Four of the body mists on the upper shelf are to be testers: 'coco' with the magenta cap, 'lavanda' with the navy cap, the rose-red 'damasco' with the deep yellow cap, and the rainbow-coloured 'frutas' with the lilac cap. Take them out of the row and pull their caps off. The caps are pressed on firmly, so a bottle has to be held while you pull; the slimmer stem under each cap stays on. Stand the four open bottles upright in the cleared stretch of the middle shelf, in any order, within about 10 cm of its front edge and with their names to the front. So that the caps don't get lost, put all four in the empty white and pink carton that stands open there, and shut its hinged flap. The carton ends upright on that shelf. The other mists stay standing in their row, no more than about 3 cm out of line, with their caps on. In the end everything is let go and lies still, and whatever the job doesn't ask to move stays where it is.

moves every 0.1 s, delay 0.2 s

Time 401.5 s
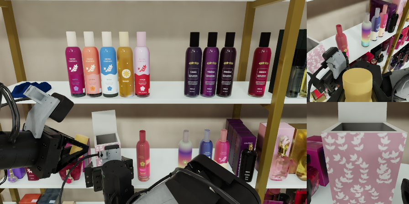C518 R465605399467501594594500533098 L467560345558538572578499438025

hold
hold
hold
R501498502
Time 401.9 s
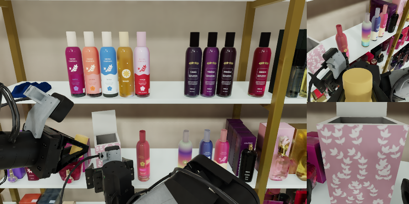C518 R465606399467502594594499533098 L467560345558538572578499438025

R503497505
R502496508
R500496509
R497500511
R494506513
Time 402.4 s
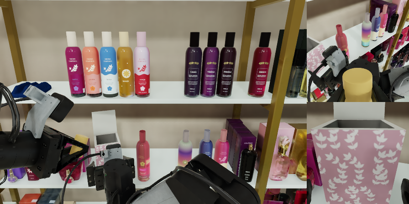C518 R466605401467502594594500533098 L467560345558538572578499438025

R494510520499502499500
R495512525498504498500
R496509524499505499500
R497508520499505499500
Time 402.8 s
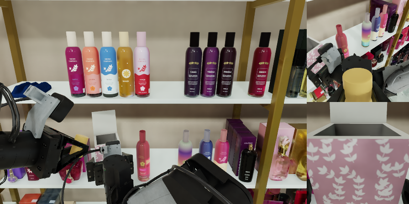C518 R464605406468501595595500532098 L467560345558538572578499438025

R500506511499503499500
R502505505499503499500
R503504502499502499472
R503503501499502499472
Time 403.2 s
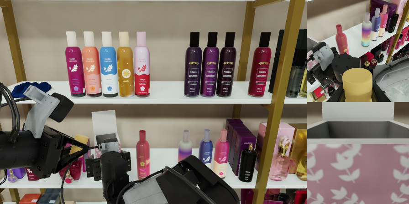C518 R462607412469501595595500531098 L467560345558538572578499438025

R502502501499502499486
R502503501499502499487
R502502501499502499487
R502503500499501499487
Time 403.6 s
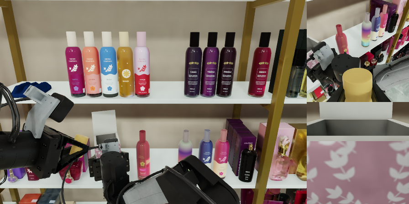C518 R462607412470502595595500530084 L467560344558538572578499438025

R502503500
R502502500
R501496500
R500489500
R500483499
R500477499500499500490
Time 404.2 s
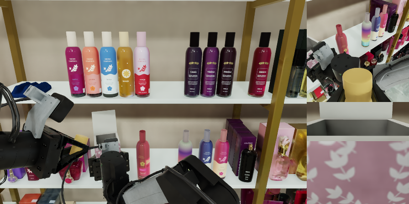C518 R462607412470502596596500530084 L467560344558538572578499438025

R501472489
R501468479
R504467465
R505467454503499501490
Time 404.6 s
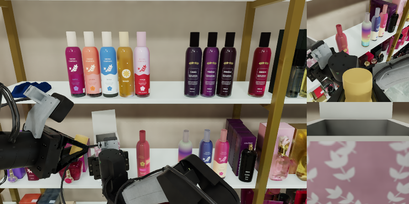C518 R462607413471505596596500529084 L467560344558538572578499438025

R503466448505498502490
R502465447506497502490
R502464447507496503490
R504464446508496503490
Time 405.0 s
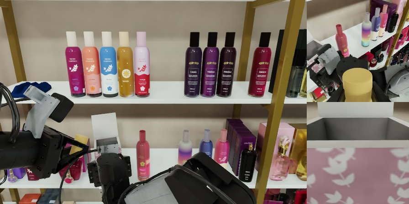C518 R465606402473509596596496527084 L467560344558538572578499438025

R502463460508496505490
R509463467512494500490
R518464471515492494490
R527463472518490489490
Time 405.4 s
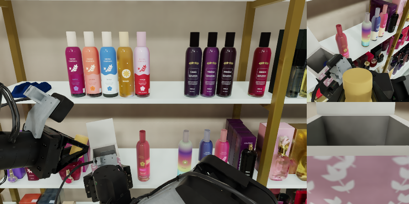C518 R467607389472511595595491529084 L467560344558538572578499438025

R529461475519490487490
R529455479522489489490 L504506500500502501490
R530446483524489492490 L509512500499504501490
R517429488525491503490 L508510501500503501490
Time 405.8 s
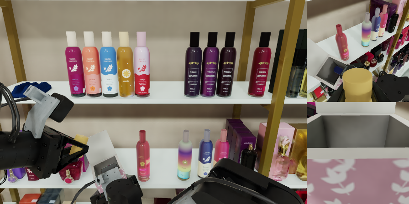C518 R475614379465517592587468539084 L467560344558538572578499438025

R502414493525492514490 L505503502
R492408496524494521490 L501495503503500501490
R491412496522494522490 L500493503504500501490
R493416496521496522490 L501493503504500500490
